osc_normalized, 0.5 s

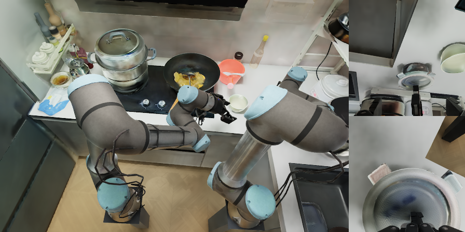R 497 -469 90, 0 0 -100, -39 92 0, 1. L 405 -216 221, 19 -76 -62, 97 24 0, 87. Camera -162 49 1031, 55 1 -84, 4 -100 1

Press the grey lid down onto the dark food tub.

[0.004, -0.006, -0.047, 0.000, 0.000, 0.000, 1.00, 0.000, 0.000, 0.000, 0.000, 0.000, 0.000, -0.99]
